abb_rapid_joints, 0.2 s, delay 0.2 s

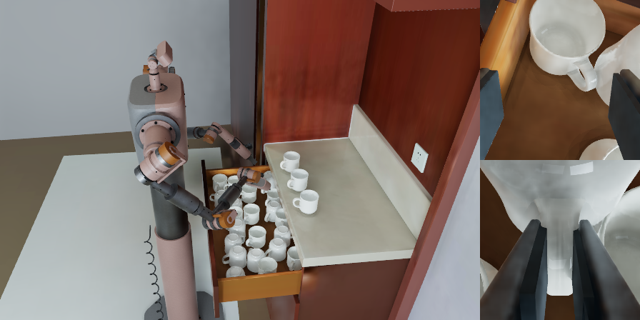R joints 131 -97 -147 -63 25 50 1, 467 117 109, 46 52 -72, 78 -62 6, 9. L joints -83 -84 142 -123 34 89 -63, 433 247 190, 63 3 -77, 25 -96 16, 44. Camera 111 -1554 1440, 12 82 -56, 99 -14 0
T_ROB_R: MoveAbsJ [130.8,-97.2,-146.6,-63.4,25.4,49.5,1.5], vmax, fine, tool0;
T_ROB_R: g_MoveTo 8.8;
T_ROB_L: MoveAbsJ [-82.8,-84.3,142.5,-122.7,33.8,88.6,-63.0], vmax, fine, tool0;
T_ROB_L: g_MoveTo 43.7;

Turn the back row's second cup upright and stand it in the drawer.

T_ROB_R: MoveAbsJ [131.4,-94.1,-147.5,-66.1,32.5,48.9,-3.8], vmax, fine, tool0;
T_ROB_R: g_MoveTo 0.0;
T_ROB_L: MoveAbsJ [-84.6,-88.6,140.9,-122.9,31.4,93.7,-64.3], vmax, fine, tool0;
T_ROB_L: g_MoveTo 42.7;
